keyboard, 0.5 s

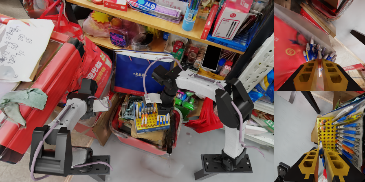R 102 890 384, -28 91 -30, -16 26 95, 11. L -237 901 400, -19 94 28, 20 32 -93, 8. Camera 959, 0 87 49, 100 0 0

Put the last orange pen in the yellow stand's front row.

R> a1 f1 w1 q1 j1 z13 L> r1 w1 x5
